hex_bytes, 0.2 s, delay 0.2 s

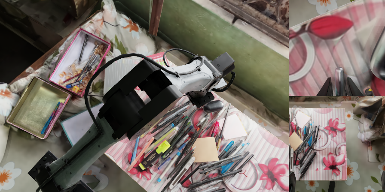R 346 356 -131, 28 89 36, 78 0 -62, 98. L 181 750 261, 11 99 7, 49 0 -87, 17. Camera 774, 0 94 34, 100 0 0

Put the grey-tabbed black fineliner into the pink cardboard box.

8008008008008008000007FC7FA818800800800D4C
